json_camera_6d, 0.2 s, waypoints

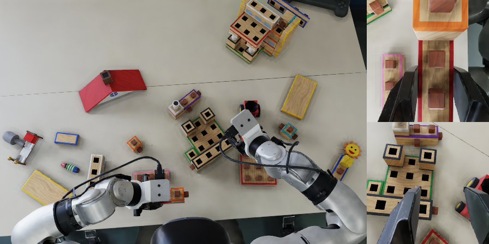R 130 14 872, -40 -39 83, 78 -62 9, 44. L -60 187 857, 52 24 82, 6 95 -32, 31. Camera 950, 0 -31 -95
{"right": {"position": [0.130, 0.014, 0.872], "rotation": [-0.475, -0.684, -0.554, 0.784, -0.615, 0.088], "gripper": 0.044}, "left": {"position": [-0.060, 0.187, 0.857], "rotation": [0.850, -0.213, -0.482, 0.057, 0.946, -0.318], "gripper": 0.031}}

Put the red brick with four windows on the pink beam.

{"right": {"position": [0.130, 0.014, 0.872], "rotation": [-0.475, -0.684, -0.554, 0.783, -0.615, 0.088], "gripper": 0.044}, "left": {"position": [-0.063, 0.158, 0.873], "rotation": [0.857, -0.209, -0.472, 0.061, 0.949, -0.309], "gripper": 0.018}}
